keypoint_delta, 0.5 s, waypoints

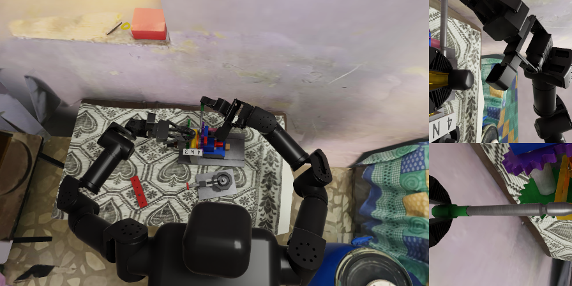R -31 1079 554, -68 50 54, -58 -82 3, 17. L -83 1061 385, 97 23 -6, -7 0 -100, 12. Camera 1243, 1 95 32, 100 -1 0

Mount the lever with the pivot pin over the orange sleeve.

R483502503488487497508515496 L500500501501501510499501486
